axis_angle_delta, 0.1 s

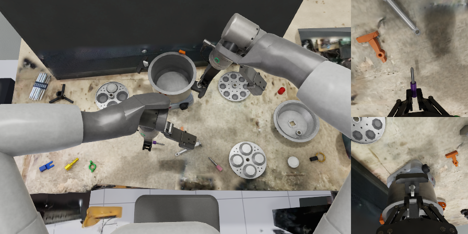R 510 -82 171, 11 23 -97, -91 41 0, 14. L 353 86 50, 2 10 -100, -98 22 0, 9. Camera 146 0 849, 34 0 -94, 0 -100 0

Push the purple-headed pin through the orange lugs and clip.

right rotation: 0.08 -0.35 0.93 0.1
left position: 0.0 0.0 0.3; rotation: 0.31 -0.39 -0.87 0.2; gripper: 0.0
